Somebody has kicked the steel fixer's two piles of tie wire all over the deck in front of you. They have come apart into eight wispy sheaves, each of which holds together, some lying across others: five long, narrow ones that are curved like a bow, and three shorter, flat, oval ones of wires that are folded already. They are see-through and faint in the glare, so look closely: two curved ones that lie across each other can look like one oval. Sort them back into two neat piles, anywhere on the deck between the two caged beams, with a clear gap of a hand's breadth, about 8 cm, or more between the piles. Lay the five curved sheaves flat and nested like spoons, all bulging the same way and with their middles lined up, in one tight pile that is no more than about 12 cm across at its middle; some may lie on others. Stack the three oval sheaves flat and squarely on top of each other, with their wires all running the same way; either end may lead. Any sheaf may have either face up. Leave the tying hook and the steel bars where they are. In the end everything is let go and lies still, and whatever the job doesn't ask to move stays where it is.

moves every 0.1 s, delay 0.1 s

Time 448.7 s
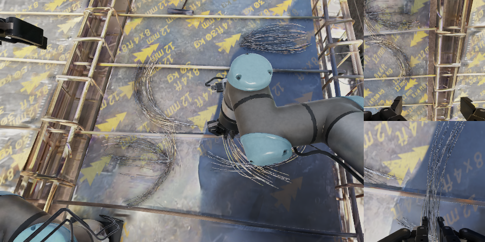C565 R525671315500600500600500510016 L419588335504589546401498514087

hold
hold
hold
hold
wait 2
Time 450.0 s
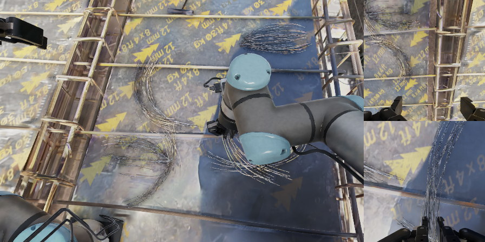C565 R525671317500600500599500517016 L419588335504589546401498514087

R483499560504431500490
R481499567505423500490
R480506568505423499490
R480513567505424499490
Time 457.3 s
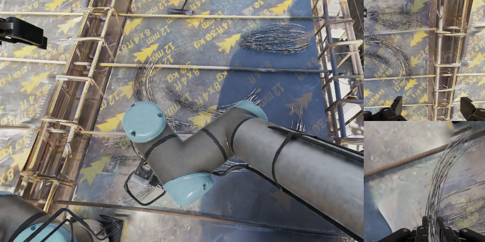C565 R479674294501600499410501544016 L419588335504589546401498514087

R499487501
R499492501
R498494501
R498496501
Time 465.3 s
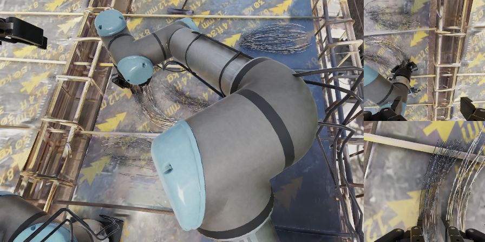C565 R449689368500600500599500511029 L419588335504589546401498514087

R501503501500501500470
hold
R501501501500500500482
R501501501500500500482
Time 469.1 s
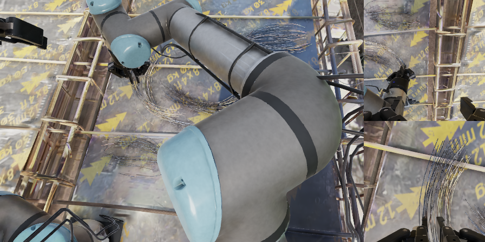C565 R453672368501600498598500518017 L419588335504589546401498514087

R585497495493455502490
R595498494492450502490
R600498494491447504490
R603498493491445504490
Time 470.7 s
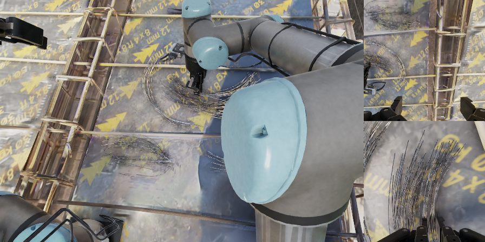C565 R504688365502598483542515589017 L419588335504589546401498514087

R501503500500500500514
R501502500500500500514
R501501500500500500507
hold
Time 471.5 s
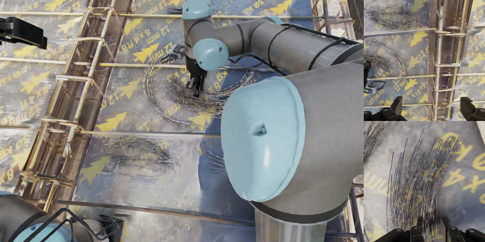C565 R505688365502598483542515589030 L419588335504589546401498514087

R499487502
R499474505
R490455504502503500506
R480437504503506499506
R458445493506515499510
R438457482509522498510
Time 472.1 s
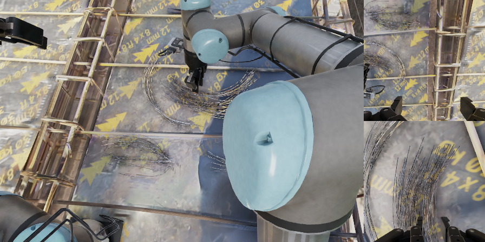C565 R502678366502599484546514588035 L419588335504589546401498514087

R424473473511527498509
R415484467512530499508
R420492467511529499508
R426495469510527500507
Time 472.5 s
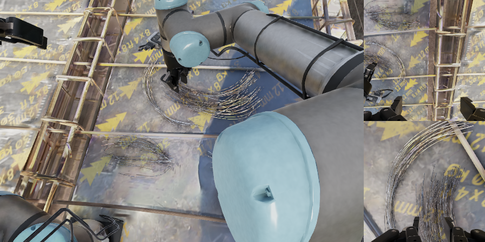C565 R487672360501600491562506578042 L419588335504589546401498514087

R441496475508522500505
R453497480506517501500
R469497486504511501500
R481498491503506501500
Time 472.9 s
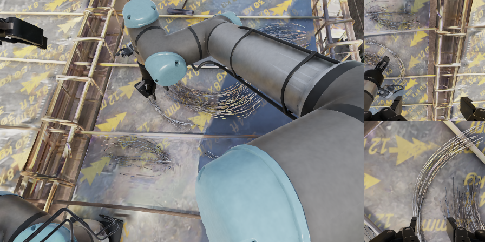C565 R472672354500600498576501565048 L419588335504589546401498514087

R489498495502503500500
R494498497
R497498499
R498498499
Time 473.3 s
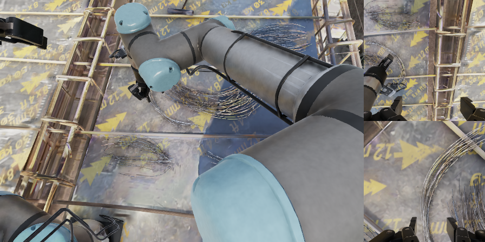C565 R468672353500600500579500562049 L419588335504589546401498514087

R499498500
R499498500
hold
hold
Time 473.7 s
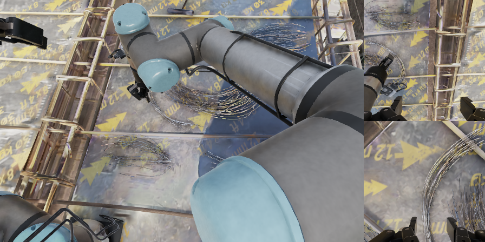C565 R468671352500600500579500562049 L419588335504589546401498514087

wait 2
R500511500
R500522500
R500535500
R500547499499501500500
R500548499
R500546499
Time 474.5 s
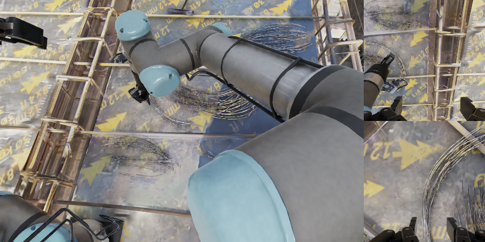C565 R468677353500600500579500562049 L419588335504589546401498514087

R500537499
R501530499
R501521499
R501514499
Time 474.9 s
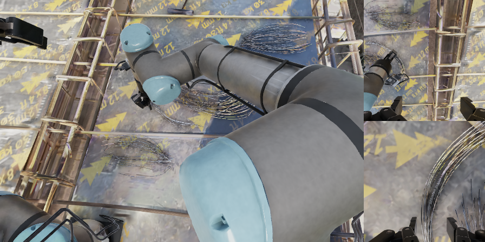C565 R467686353500600500579500561049 L419588335504589546401498514087

R501510499500500500460
R501507499500500500460
R501505499500500500460
R501503499
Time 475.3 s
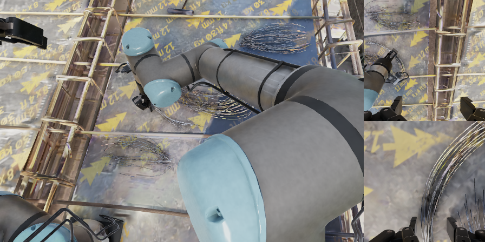C565 R467689353500600500579500561041 L419588335504589546401498514087

R501501500500500500466
R500500500500500500482
R500500500499500500483
R500499500499500500483
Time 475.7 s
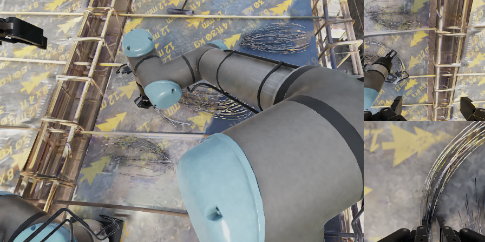C565 R467689352500600500579500561017 L419588335504589546401498514087

R500490500
R500481500
R500464500
R500447501
R499443501
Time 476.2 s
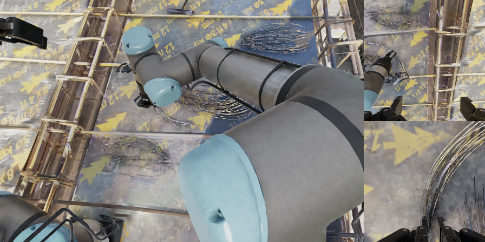C565 R468685352500600499579501561017 L419588335504589546401498514087

R500444501
R499457501
R500470501
R499481501
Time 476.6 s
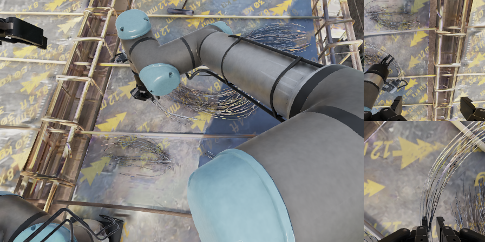C565 R468675352500600499579501561017 L419588335504589546401498514087

R499488501
R499492501
R499493501
R500494501
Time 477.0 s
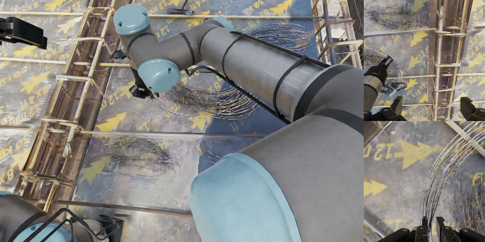C565 R468672352500600499579501561017 L419588335504589546401498514087

R500496500
R500498500
hold
hold
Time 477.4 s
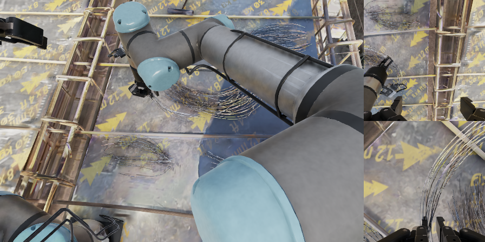C565 R468671352500600499579500561017 L419588335504589546401498514087

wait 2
R513502498500492500490
R526502497499485499490
R549502494498471499490
R569501491497459499490
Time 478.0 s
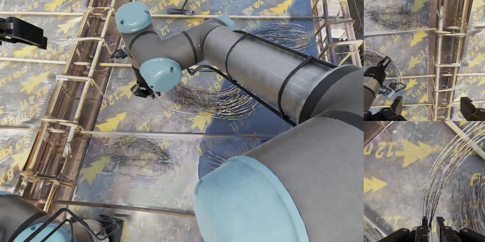C565 R471671352500600499574501567017 L419588335504589546401498514087

R585500489496450500490
R595500487495444500490
R596501487495443501490
R595503487494444501490
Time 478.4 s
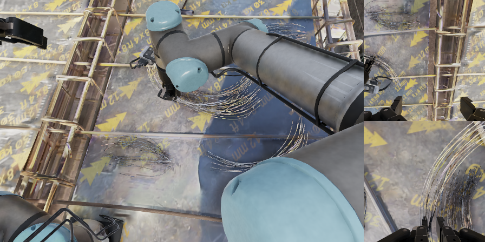C565 R489671350501600496545503589017 L419588335504589546401498514087

R580514489495452502490
R567524490496460502490
R545532493497473501490
R528537495498484501490
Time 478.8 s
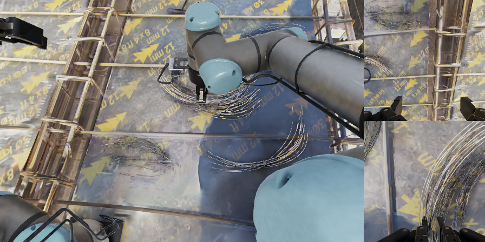C565 R509674347502600493505507600017 L419588335504589546401498514087

R515533497499491500490
R508529498499496500490
R504521499
R502514499
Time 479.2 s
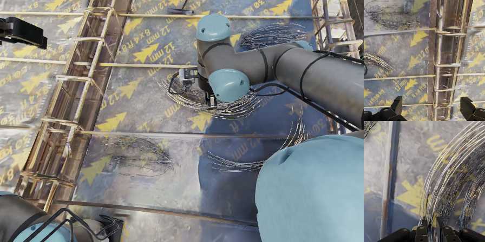C565 R514682346502600492494508600017 L419588335504589546401498514087

R501509499500500500514
R501506499500500500513
R501504499500500500513
R501503500500500500513
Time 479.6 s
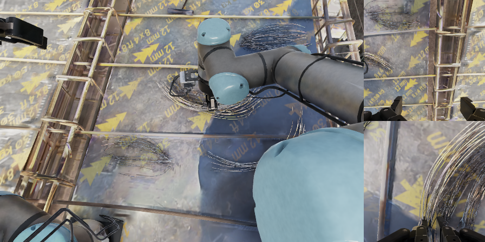C565 R514683346502600492494508600020 L419588335504589546401498514087

R500502500500500500506
hold
hold
hold
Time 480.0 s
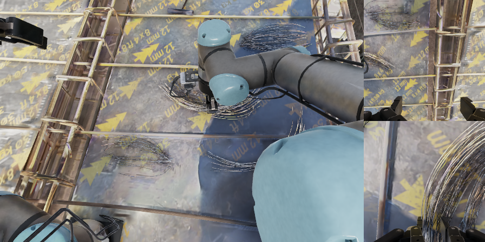C565 R514684346502600492494508600030 L419588335504589546401498514087

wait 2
R500484501
R499470502
R513457488500498500506
R526449475501497500506
R544460455502495501509
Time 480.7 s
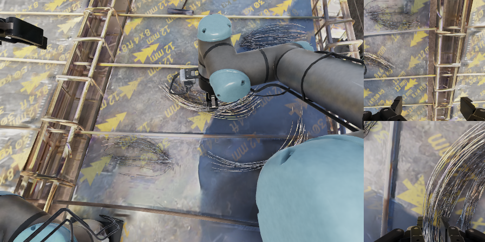C565 R515679346502600492494508599030 L419588335504589546401498514087

R558473438503493501509
R566486427504492502506
R571494422504492502506
R572499419504492502506
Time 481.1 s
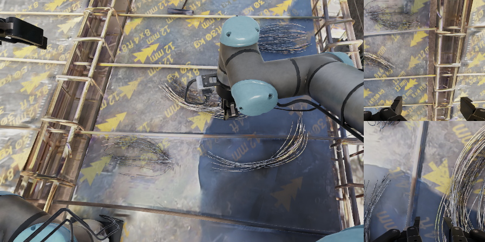C565 R527671333502600494489506599038 L419588335504589546401498514087

R573501419504492501506
R566502425504492501505
R560502432504493501500
R547502446503494501500
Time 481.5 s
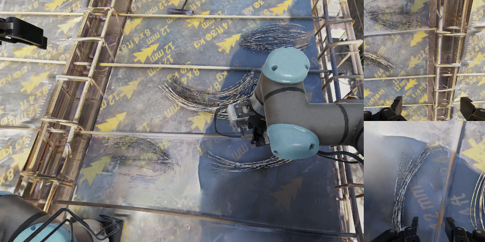C565 R545671314501600497482503598044 L419588335504589546401498514087

R537502457503496501500
R524501472502497501500
R514501483
R507500491
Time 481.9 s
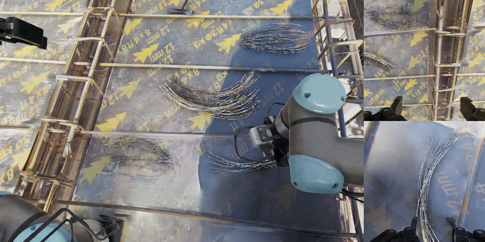C565 R555671302500600500478500597045 L419588335504589546401498514087

R503500495
R502500498
hold
hold
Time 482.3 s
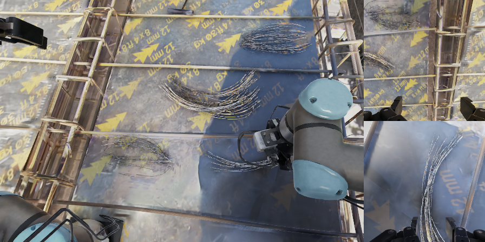C565 R556671301500600500477500597045 L419588335504589546401498514087

hold
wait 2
R499511500
R499522499
R500535500
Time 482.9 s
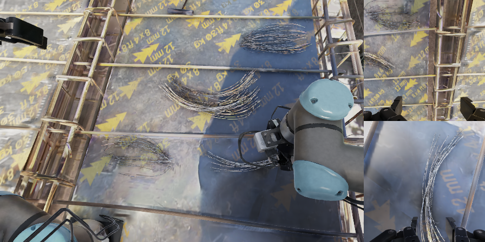C565 R556672301500600500477500597045 L419588335504589546401498514087

R500544499
R500545500
R500542499
R500534500
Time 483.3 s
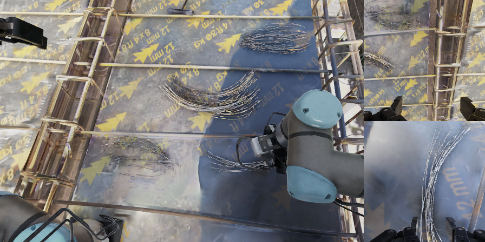C565 R556681301500600500477500597045 L419588335504589546401498514087

R500527500
R500518500
R500511500
R500506500500501499460
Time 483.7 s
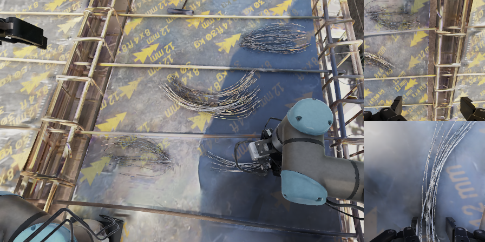C565 R556688301500600500477500597045 L419588335504589546401498514087

R500504500500501499460
R500502500500501499460
hold
R499500500500500500470
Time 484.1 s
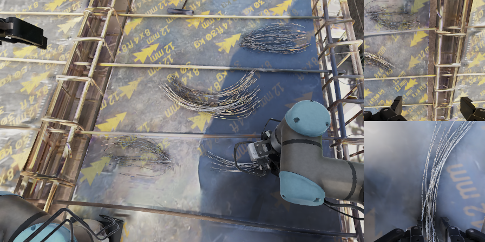C565 R556690301500600500478500598022 L419588335504589546401498514087

R500499500500500500485
R500499500500499500485
R500499500500499500485
R500490500
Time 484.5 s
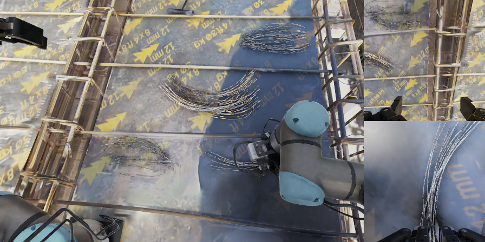C565 R556690301500600500478500598014 L419588335504589546401498514087

R500480500
R500464501
R500450501
R500447501
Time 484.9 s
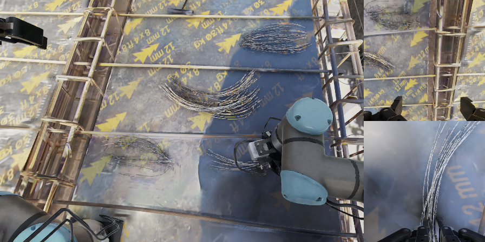C565 R556684301500600500477500597014 L419588335504589546401498514087

R500448501
R500461500
R500474500
R500486500
